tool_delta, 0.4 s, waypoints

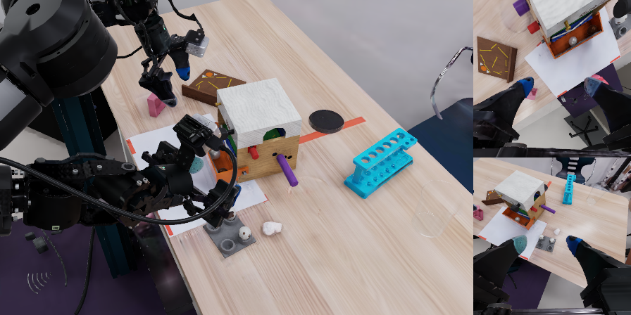R -28 553 479, 53 58 62, 76 0 -65, 69. L -118 623 777, 31 94 -12, -19 -7 -98, 88. Camera 771, 0 73 69, 100 0 0

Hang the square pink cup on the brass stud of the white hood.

R500500500500500500501 L389398544503462523501
